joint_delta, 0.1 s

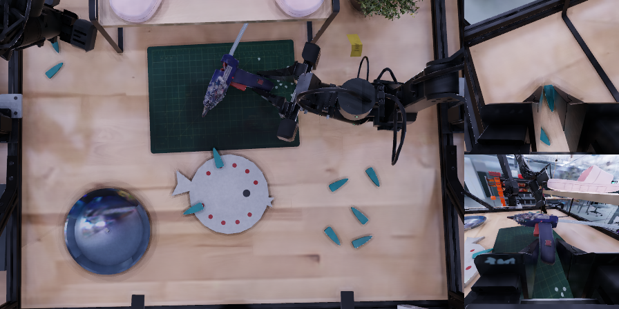R joints -2 115 21 80 17 2, 63 -59 77, 32 92 -22, 95 -32 3, 26. L joints 54 78 19 -2 -7 -11, 220 318 12, 46 -20 -87, -41 -91 0, 14. Camera -115 -5 844, 6 0 -100, -2 -100 0

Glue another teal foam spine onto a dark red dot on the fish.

R500500500500500500474 L499457518443499499494
